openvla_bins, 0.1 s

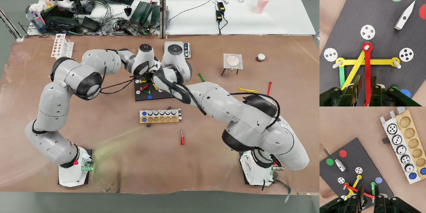R 18 -133 1294, -13 35 93, -41 83 -37, 23. L -76 -161 1473, 0 45 89, 59 72 -37, 22. Camera 1286, 0 -45 -89

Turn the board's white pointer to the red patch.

130 127 129 128 127 127 65 128 128 126 128 128 128 64
